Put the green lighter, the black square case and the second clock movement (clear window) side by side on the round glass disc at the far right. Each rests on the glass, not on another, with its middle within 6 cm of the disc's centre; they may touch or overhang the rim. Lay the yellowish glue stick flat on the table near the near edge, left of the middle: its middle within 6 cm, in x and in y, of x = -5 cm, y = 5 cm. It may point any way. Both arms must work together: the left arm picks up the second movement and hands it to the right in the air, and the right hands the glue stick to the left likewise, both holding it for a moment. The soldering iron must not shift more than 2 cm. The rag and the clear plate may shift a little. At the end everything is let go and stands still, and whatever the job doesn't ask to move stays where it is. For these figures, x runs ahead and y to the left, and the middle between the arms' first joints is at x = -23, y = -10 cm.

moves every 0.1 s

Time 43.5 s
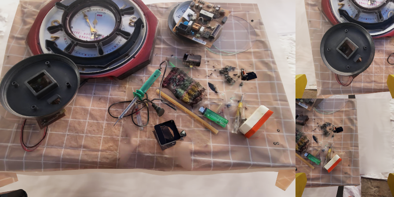C563 R584563305502588547600500496094 L424565313503589546600499495094

L513506504
L526512507
L525512506
L526512505501497499500
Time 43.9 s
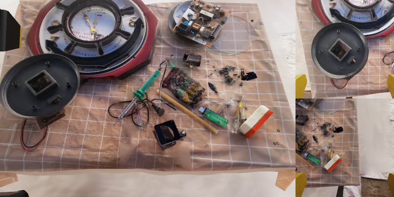C563 R584563305502588547600500496094 L431569316504589545600499492094

L528512508504497500500
L535514508504498499500
L523508503503497499500
L522507503504496499500
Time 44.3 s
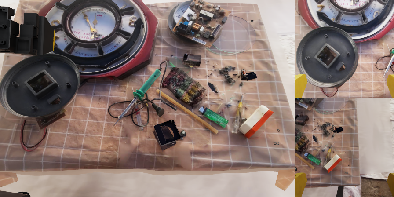C563 R584563305502588547600500496094 L442574319505588546600499491094

L526509506505497500500
L534513507505498499500
L522509504504497499500
L522511505503496500500
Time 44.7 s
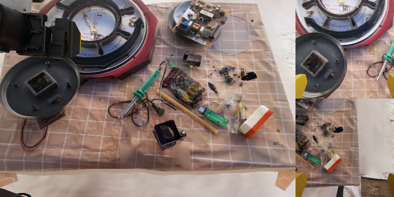C563 R584563305502588547600500496094 L452578321506586550599499490094

L526513508504497500500
L534517510504498500500
L523516507
L523516507501497500493
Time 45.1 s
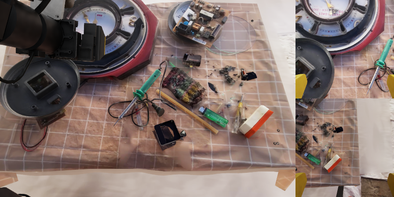C563 R584563305502588547600500496094 L462582324507584554599499489092

L526515509503497500493
L534519510503499500500
L523517506
L523516507502498501494
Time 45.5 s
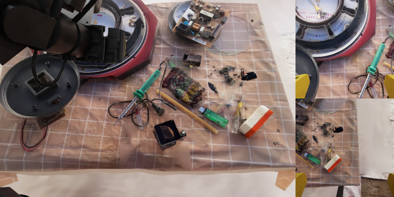C563 R584563305502588547600500496094 L472587327508583556599499488086

L527515509504498500494
L535519510504499500500
L523518506
L523517507501498501494
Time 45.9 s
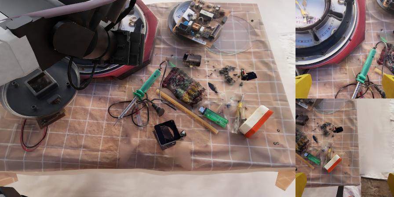C563 R584563305502588547600500496094 L482592329509581558599499486080

L527515509503498501494
L536518511504499501500
L526511509504499500500
L527505511505499499494
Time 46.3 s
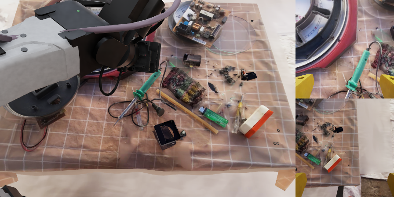C563 R584563305502588547600500496094 L491600331508581559599501485075

L531502514507499498494
L540507515507499498500
L529505511505499499500
L528504512505499498500
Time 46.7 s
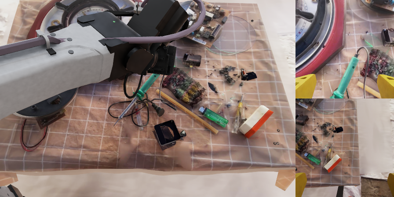C563 R584563305502588547600500496094 L500606334508579561599502484071

L533502515507499497500
L541505516507500497500
L531505510505500499500
L530506511505499499500
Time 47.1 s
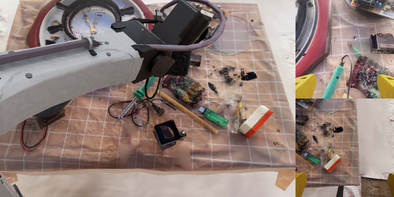C563 R584563305502588547600500496094 L510610337510577563598502483071

L534504515507499498500
L539506516507499497500
L530506511505500499500
L525504510504499499500
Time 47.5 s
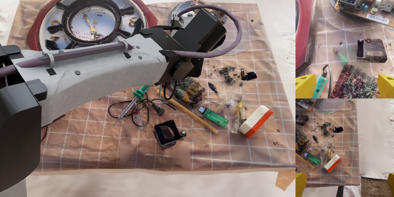C563 R584563305502588547600500496094 L519615339510575566598502482071

L523500511505499498500
L523500510505499497500
L521501508504499498500
L518501507504499498500
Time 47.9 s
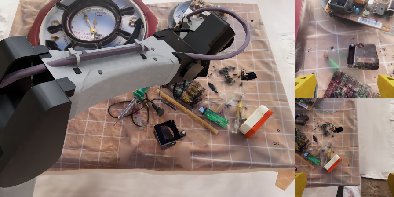C563 R584563305502588547600500496094 L525618342511573567598502482071

L516499507504499498500
L515498506503499498500
L515497506503499498500
L515497505503500498500
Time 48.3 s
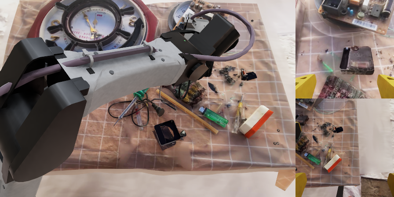C563 R584563305502588547600500496094 L528619343511573568598502482071

L514499505503500499500
L511498504503500499500
L509496503503499499500
L508494503503499499500
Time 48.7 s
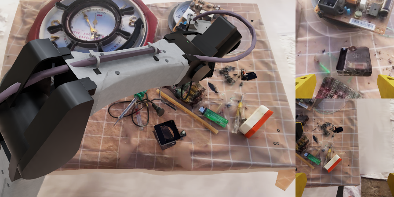C563 R584563305502588547600500496094 L529620343511572568598502482071

L508494503503499498500
L507495503503499498500
L507496502
L506496502
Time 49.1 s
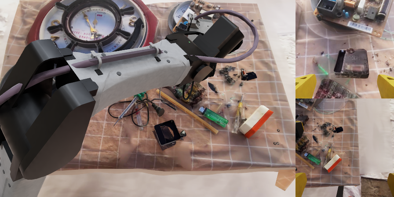C563 R584563305502588547600500496094 L530620344511571569598502482071

L504497501
L502498502
hold
hold
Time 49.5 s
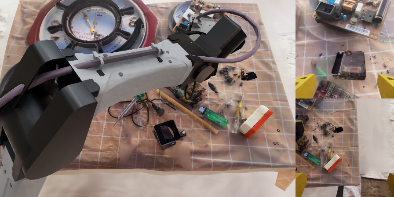C563 R584563305502588547600500496094 L531619344512570570598501483071

hold
hold
L502508503
L504515505500499500500
L503520505
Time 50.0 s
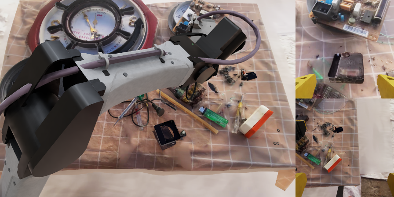C563 R584563305502588547600500496094 L532621345512570571599500483071

L501520505
L499516506
L497513507500498500500
L496512507
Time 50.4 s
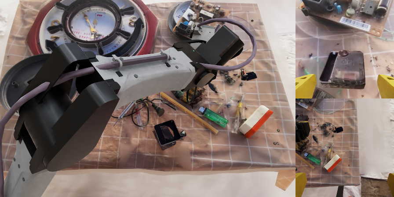C563 R584563305502588547600500496094 L533627346512570570599501483071

L496514506
L496512506
L495510506
L495507505
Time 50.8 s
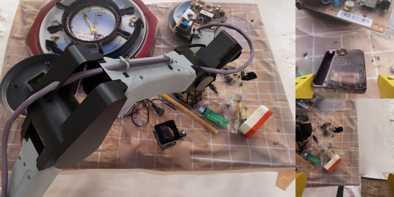C563 R584563305502588547600500496094 L534630347512570571599501483071

L494504505
L494503505
L494501505
L494501505
L494501505
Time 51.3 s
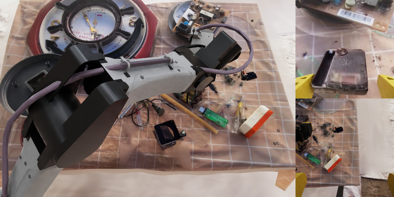C563 R584563305502588547600500496094 L534631347511570571599501484071

L495501504500499501495
L497501502500500500495
L499501500500501500492
L499502499500501501492
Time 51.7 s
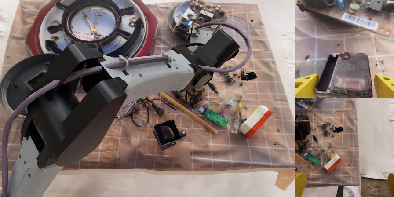C563 R584563305502588547600500496094 L533631348511569571599500485062

L498503498499501501492
L498503498499501501492
L498503498499501501492
L498502498499501501492
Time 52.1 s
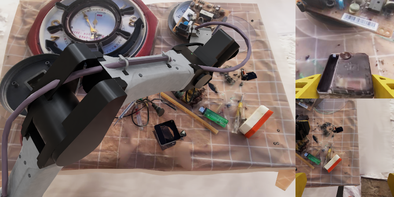C563 R584563305502588547600500496094 L533631348511569571599500485055

L498503498499500501495
L498502498499500501495
L498497498499500501506
L498492498
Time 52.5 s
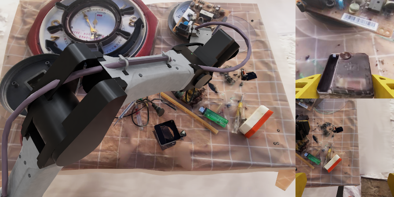C563 R584563305502588547600500496094 L533631348511569571599500484055

L499489499499505500500
L500485499500510498500
R495505505502495502500 L500482498499518497500
R491510510503490504500 L502478497499523496500
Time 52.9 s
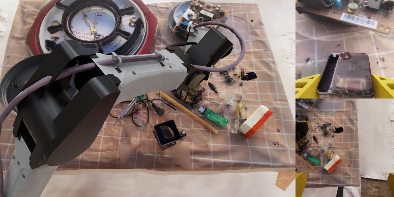C563 R583564306501588547600501497094 L532631348518570569597499475055

R485515514505483507500 L504475496500526495500
R481515515507478509500 L508471496500528494500
R477516516508475510500 L511468494501529494500
R475515517508473511500 L513464494502530492500
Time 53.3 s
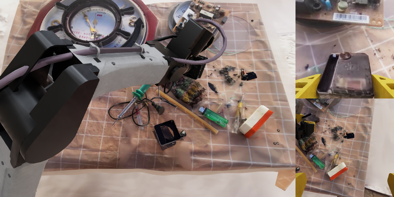C563 R579571311485585551598508516094 L531630348536572560588495453055

R474516518508473511500 L513462494503530491500
R474517519509473511500 L512461493503530491500
R474518519509473512500 L512461493503530491500
R474517518509473512500 L513460491503531490500
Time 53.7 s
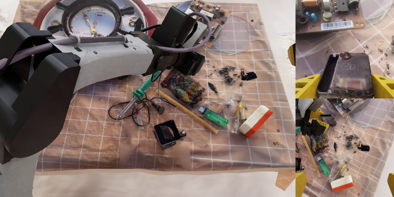C563 R573578318464579550590515541094 L531627348553571547573490432055

R473516518509472512495 L514460490503531490500
R473515518509472512495 L515457490504531489500
R473515518510472513492 L517451493505531488500
R473514518511472513494 L518449494506531487500
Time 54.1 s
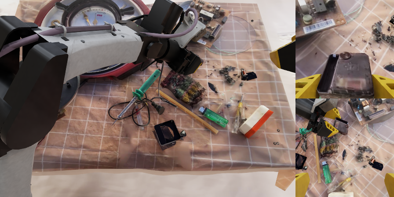C563 R567586324443571541574522563086 L531623346566569528552484416055

R473514518512473513494 L517452494506531487500
R473511519513473513500 L516460492505531488500
R473508520514473513500 L515468492504531488500
R474505522515473513500 L515475490503531489500
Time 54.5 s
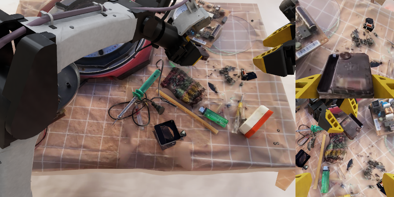C563 R560595329426562528553528580082 L532615344576564509527481406055

R475502522516474512500 L513477490503530489500
R477501521516476511500 L513475491504528488500
R482497518515481510500 L513474493505523488500
R485496516515485508500 L512474494505520488500
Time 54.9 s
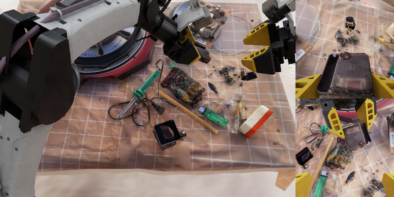C563 R554600333416553514531527591082 L533613342579561489504478402055

R487495515513488507500 L511476494504516489500
R487495513511490507500 L510478495504514490500
R489495511509493506500 L509482496503511491500
R490495510507496505500 L509481496503508492500
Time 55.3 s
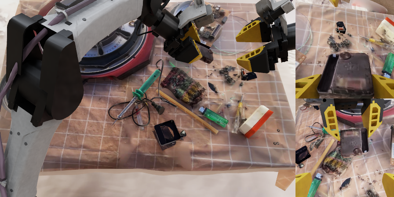C563 R552601335413549509522522595082 L535610341580558481492480402055

R490495509505498504500 L508481496502505493500
R490495510504499503500 L508480495501504494500
R490497510503499503500 L508478494501503495500
R491498509502500503500 L509478494501503495500
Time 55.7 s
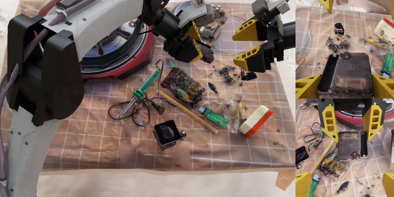C563 R550601336413548509520519596082 L535609340580557481490480402055

R493497507501500504500 L509479494501503495500
R494495505500501504500 L509479495501503495500
R495495505500501504500 L508480496501502495500
R495495504500500503500 L508481497502502495500
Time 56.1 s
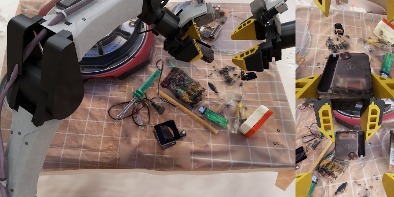C563 R550602337413548509520518596082 L535609340580557480490480403055

R495496504500500503500 L508482496501502495500
R496496504 L508482496501502495500
R498496504 L507483497501502495500
R499496503 L506485497501502496500
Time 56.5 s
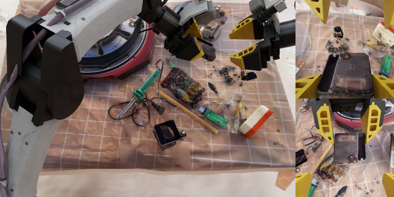C563 R549601337412546509520519596082 L535606340581555480489481402055

R500497502 L505489497501502497500
L503493497
L502497497
hold
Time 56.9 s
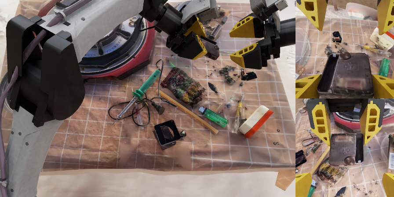C563 R549600338411546510520518596082 L537604340582554479487481403055

hold
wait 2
R492506500499503501500
R486510500498505502500
R485509493493505503500
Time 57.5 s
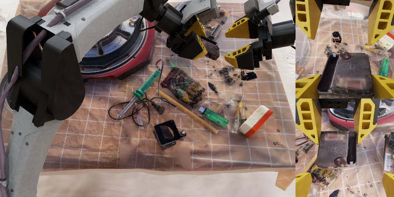C563 R546605340412545512522516596082 L537604339582554479487481403055

R486500489492505503500
R488493492496504502500
R490491492497503502500
R491492492497502502500
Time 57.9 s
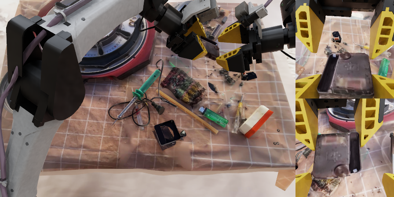C563 R543607340411544513524521595082 L537604339582554479487481403055

R492493493
R492494493
R493493492
R493493492
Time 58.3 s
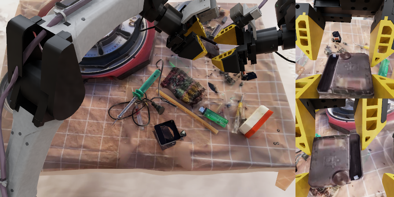C563 R540609341411544513525522594082 L537604339582554479487481403055

R493492493
R494492493
R496491492
R498490492
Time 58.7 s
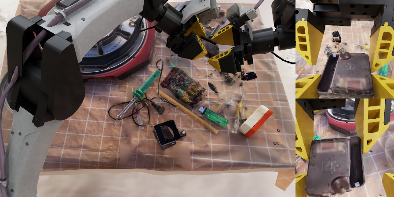C563 R539609341411544513525523594082 L537604339582554479487481403055

R499490492501501500495
R499490492502501500495
R499490492502500500492
R500492495501500500492
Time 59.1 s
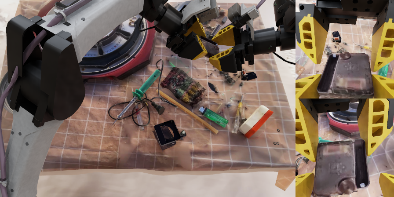C563 R539607340411544514525522594073 L537604339582554479487481403055

R500496497501500500492
R500500497500500500492
R500501497499500500492
R500500499500500500492
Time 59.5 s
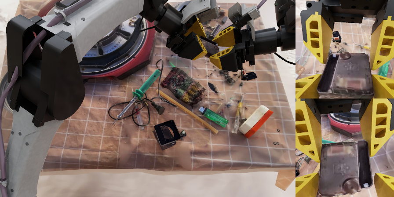C563 R539607339411544514525522594062 L537604339582554479487481403055

R500500500500500500492
R500500500500500500492
R500500500500500500492
R500500500500500500492
